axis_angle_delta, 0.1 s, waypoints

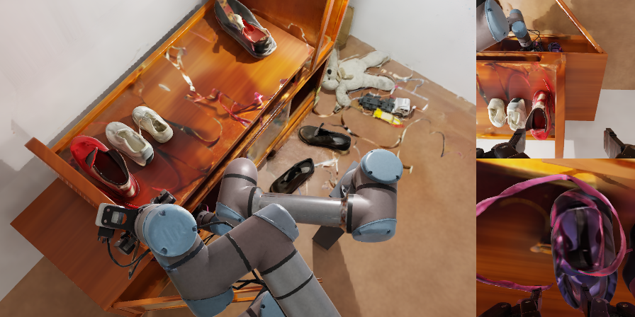R 566 110 120, 73 8 -68, -16 99 -5, 46. L 367 311 1001, 49 -1 -87, 0 100 -1, 88. Camera 45 376 1871, 25 -33 -91, -79 -61 0

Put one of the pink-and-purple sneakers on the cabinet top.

right position: 1.8 0.1 -2.5; rotation: -0.17 0.96 -0.24 1.6; gripper: 4.6
